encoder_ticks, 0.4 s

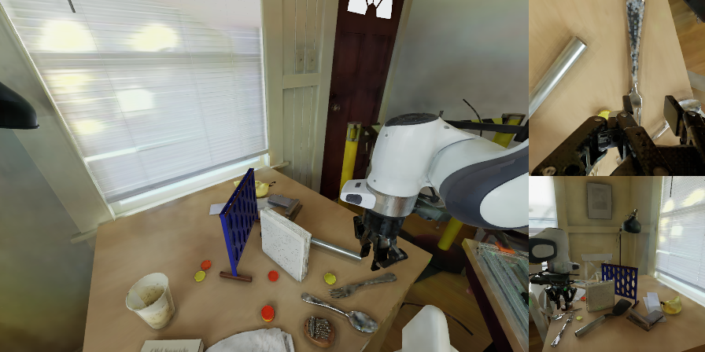R joints 5 -4 0 -156 -2 152 -33, 401 40 113, 0 0 -100, -64 77 0, 36. Camera 468 434 537, 42 -77 -47, -89 -45 -6
2106,2004,2050,277,2030,3774,1673,36

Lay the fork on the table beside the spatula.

2105,2132,2041,285,2023,3897,1659,36
